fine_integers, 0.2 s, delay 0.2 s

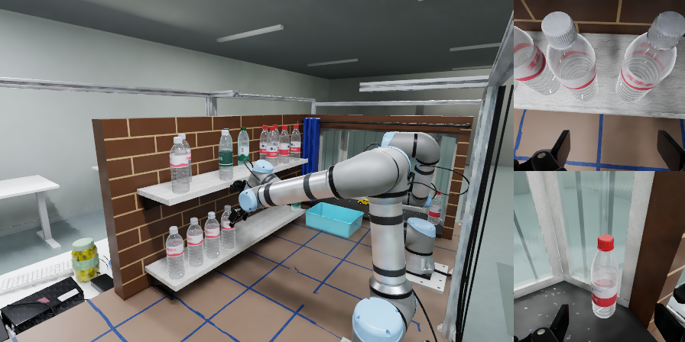R 69 -847 261, -46 -78 -42, -86 50 0, 87. L 635 220 282, 47 3 -88, 6 -100 0, 88. Camera -125 1032 774, 61 -76 -22, -78 -62 0
6916,-84692,26055,10291,-17973,6592,8707,63492,22044,28163,-30326,-938,-7520,8759

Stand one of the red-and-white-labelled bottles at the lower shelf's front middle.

6915,-84685,26050,10312,-17982,6583,8713,67513,19372,26046,-28447,-531,-12491,8760
